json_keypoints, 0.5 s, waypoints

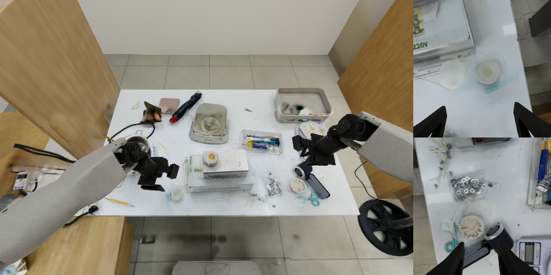R 477 -292 204, 2 26 -97, 100 -9 0, 34. L 427 212 136, -7 -37 -93, -98 20 -1, 67. Base. Head 0 58. Camera 160 59 856, 53 0 -85, -1 -100 0
{"right": {"points": [474.6, -322.8, 319.6, 450.5, -289.5, 203.7, 504.3, -294.7, 203.6]}, "left": {"points": [435.4, 255.9, 247.6, 384.5, 220.4, 136.0, 470.3, 203.3, 136.5]}, "base": [0.0, 0.0, 0.000], "head": [0.000, 1.009]}

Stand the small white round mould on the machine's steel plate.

{"right": {"points": [474.6, -322.9, 319.6, 449.8, -289.6, 203.6, 505.0, -294.8, 203.5]}, "left": {"points": [426.6, 246.5, 192.2, 375.2, 211.2, 80.6, 461.6, 193.9, 81.1]}, "base": [-0.2, -0.1, 0.001]}
